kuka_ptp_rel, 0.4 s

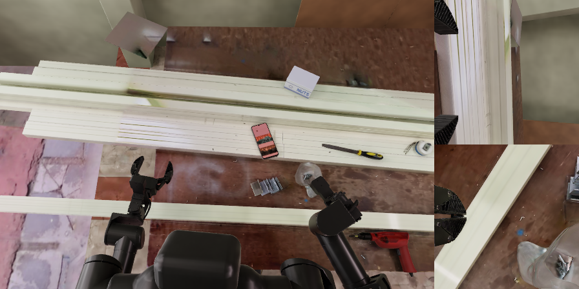R joints 20 -46 0 -125 54 83 95, 240 -434 105, 0 0 -100, 53 -85 -1, 3. L joints 20 12 -3 -108 9 8 -4, 472 210 130, 95 -19 -26, -19 -98 1, 105. Camera 68 -34 1298, 37 0 -93, 1 -100 0

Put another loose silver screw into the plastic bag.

R: PTP_REL {A1 -17.02, A2 -10.00, A3 8.31, A4 7.91, A5 -16.88, A6 -31.38, A7 -3.96}
R: GRIP(0.0)
